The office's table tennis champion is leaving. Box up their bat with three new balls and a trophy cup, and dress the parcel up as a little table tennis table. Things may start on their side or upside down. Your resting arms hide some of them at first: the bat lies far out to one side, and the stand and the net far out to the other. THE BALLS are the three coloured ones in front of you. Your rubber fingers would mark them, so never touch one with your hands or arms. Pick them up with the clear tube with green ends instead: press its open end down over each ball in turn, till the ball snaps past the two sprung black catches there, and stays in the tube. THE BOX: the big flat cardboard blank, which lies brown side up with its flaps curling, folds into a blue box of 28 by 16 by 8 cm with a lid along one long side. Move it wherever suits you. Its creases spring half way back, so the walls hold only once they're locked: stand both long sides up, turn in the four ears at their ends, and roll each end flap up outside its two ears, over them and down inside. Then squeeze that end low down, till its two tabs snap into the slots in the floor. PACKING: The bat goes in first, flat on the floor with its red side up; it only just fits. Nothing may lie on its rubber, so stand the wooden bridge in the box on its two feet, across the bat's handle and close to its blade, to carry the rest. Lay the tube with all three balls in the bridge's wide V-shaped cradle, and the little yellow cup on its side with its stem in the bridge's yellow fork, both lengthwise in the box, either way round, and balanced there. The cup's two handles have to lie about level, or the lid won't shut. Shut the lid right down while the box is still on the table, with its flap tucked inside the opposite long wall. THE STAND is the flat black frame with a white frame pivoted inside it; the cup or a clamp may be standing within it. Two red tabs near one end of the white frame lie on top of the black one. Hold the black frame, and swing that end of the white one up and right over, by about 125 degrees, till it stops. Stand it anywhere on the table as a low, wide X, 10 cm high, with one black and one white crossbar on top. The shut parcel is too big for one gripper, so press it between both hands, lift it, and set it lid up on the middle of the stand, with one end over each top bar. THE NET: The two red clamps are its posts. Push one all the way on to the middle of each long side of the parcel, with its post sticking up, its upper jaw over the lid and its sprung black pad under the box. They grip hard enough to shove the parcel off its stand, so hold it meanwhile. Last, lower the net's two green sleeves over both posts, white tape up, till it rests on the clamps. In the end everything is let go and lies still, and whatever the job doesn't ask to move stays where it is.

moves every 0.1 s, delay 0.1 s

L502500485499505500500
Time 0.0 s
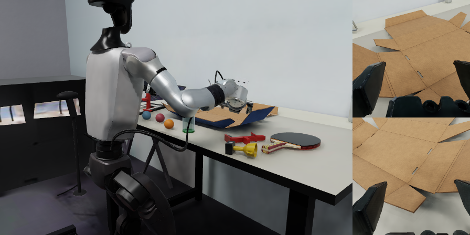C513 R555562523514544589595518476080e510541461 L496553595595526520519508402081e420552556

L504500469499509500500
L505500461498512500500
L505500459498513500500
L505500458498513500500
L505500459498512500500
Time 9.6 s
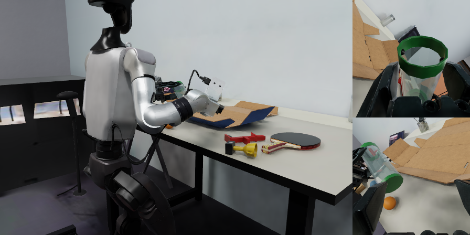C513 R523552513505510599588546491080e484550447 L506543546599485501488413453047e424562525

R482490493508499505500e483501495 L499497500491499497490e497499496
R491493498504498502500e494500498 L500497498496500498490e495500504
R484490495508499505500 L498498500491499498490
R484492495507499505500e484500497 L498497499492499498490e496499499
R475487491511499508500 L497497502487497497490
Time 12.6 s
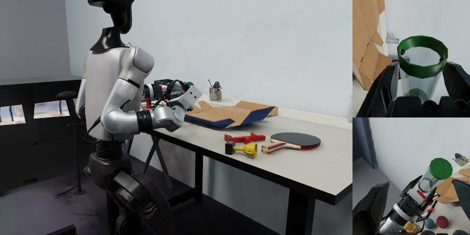C513 R504539516514459590570569521075e457554457 L502542555594489533486401507047e419560523

R497502501 L501498496
R497501501 L501498497
hold
hold
hold
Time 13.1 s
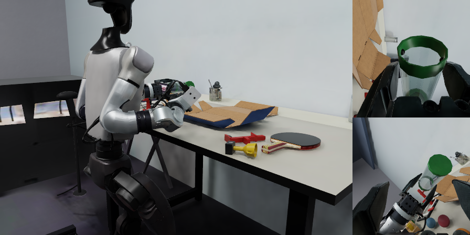C513 R503539517514459590568570521075e457553455 L502542554594488532485401507047e419560523

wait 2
Re505495486
Re511490474
R500498499e517486466
R502497500e520485469
Re525482469
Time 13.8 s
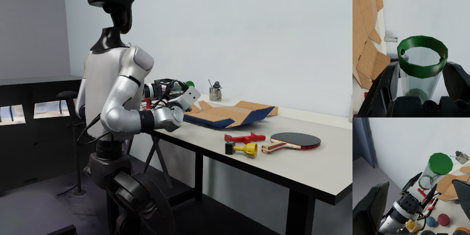C513 R503538517513458590569569522075e461550447 L502542554594488532485401507047e419560523

R501501499e529480470
R502503498
R502503498
R502504499
R500504500
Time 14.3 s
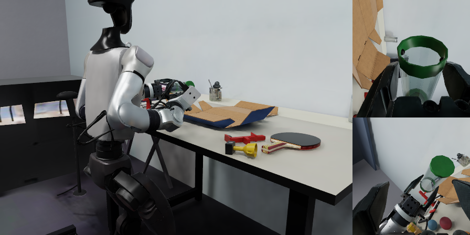C513 R503538517514458590569569522075e467546441 L502542554594488532485401507047e419560523

R500502500
hold
hold
hold
hold
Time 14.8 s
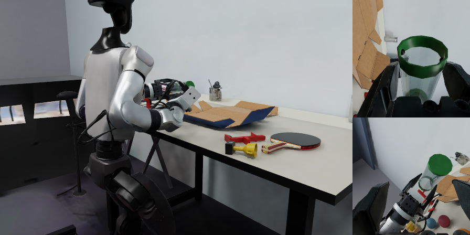C513 R503539517514459590568570521075e468546441 L502542554594488532485401507047e419560523

hold
R502505512502501504500
R504510523505502508500
R505514532506503511504
R503517534505503511500
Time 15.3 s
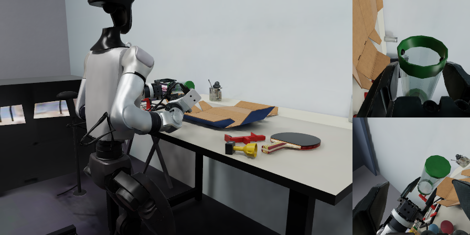C513 R505541524522454586562575524077e468550447 L502542554594488532485401507047e419560523

R503512535503503509500
R503508533502502507500
R501504523501500504500
R501499518500499501495
R501495516499499499495
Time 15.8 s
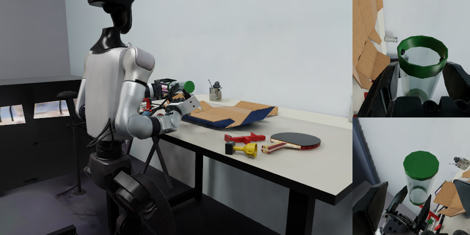C513 R508543535529454584556579525075e469556457 L502542554594488532485401507047e419560523

R501491517
R499493514
R499493512500499499483
R498493510501499499483
R498492510501498499490
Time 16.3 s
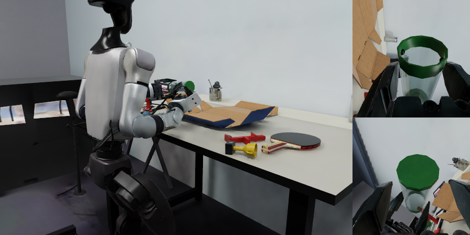C513 R510541539530455584555580524058e471558460 L502542554594488532485401507047e419560523

R498492510
R499493511
R498493509
R497495506501499499460
R497497504500499499460
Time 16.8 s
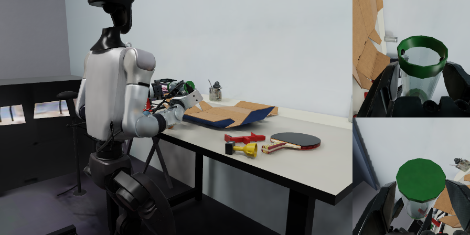C513 R510540541529454584555580524048e472558462 L502542554594489533485401507047e419560523

R497498504500499499460
R497498504500499499460
R497498503500499499460
R497498503
R498498502
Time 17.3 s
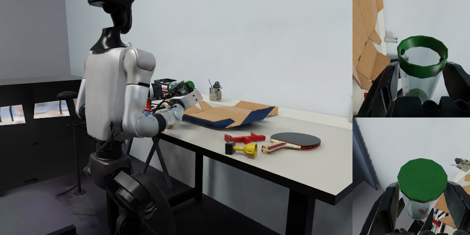C513 R510539542529454584556579524048e472558462 L502542554594488533485401508047e419560523

R498499502
R498499501
hold
L500501498
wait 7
L501501499500501501524
L501501499500500501524
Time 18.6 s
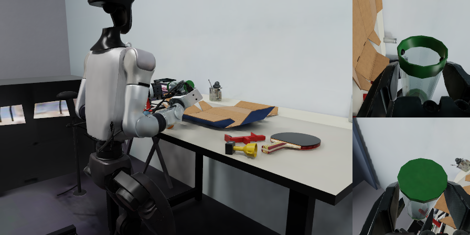C513 R510539542528454584556579524048e472559463 L502542554594488532485401507050e419560523

L500501500500500501520
R505498497502503499490 L497500509499496500500
R505498497502502499490 L498500507499497500500
R503499498 L499500505
R502501499 L499500503
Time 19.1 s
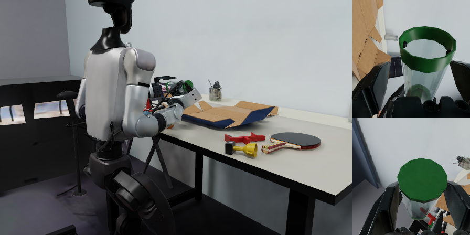C513 R509539543527454584556579525048e472559463 L502542553594489532486401507070e417560522

L486501496
L472503491
L473502490
L475498494504502498500
L473498499506503499500
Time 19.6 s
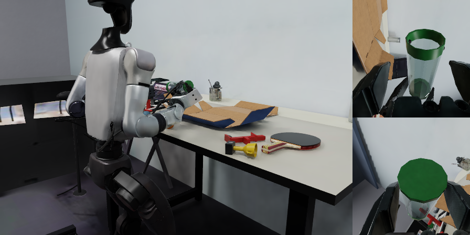C513 R509539543527454584556579525048e473559463 L492544552594489532486401505070e407555523

L473501512512506502500
L478498524517507502500
R498498500496498495490 L482498532520508502500
R496497500493495490490 L483500535519507503500
R494495500490493485490 L484500535519507503500e492487530
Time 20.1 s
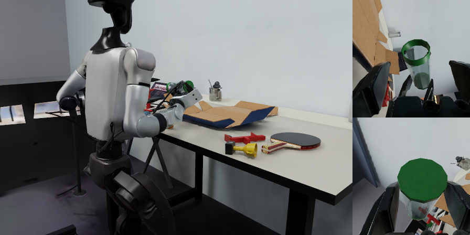C513 R509539542523456587559577524048e475558461 L484544559598486517489402483070e398549533

R494495501489492484490 L484499534520506503500e496489525
R494495501489492483490 L484500533521506503500
R494496501489492483490 L484500531521507504500
R495496500489492483490 L485501531522507504500
R495496500488492483490 L485500531521506504500e505492521
